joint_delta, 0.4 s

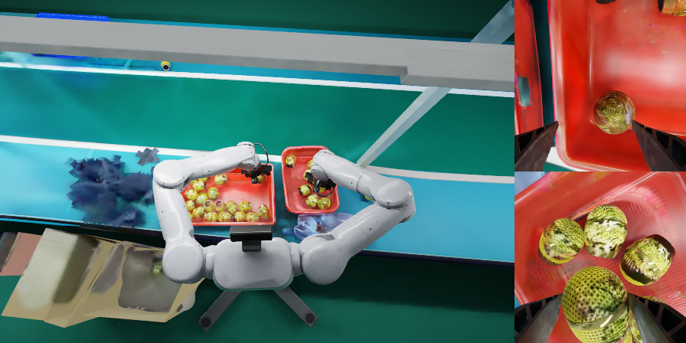R joints 22 -32 -55 -105 -10 -19 58, 332 -318 106, -7 -12 -99, 45 88 -14, 55. L joints 4 -70 20 -86 11 -23 -50, 401 -41 108, -1 -27 -96, 1 96 -27, 65. Camera -14 -18 1310, 34 0 -94, -3 -100 -1

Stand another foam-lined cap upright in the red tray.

R525578583454769661436470 L450661457297542541583505
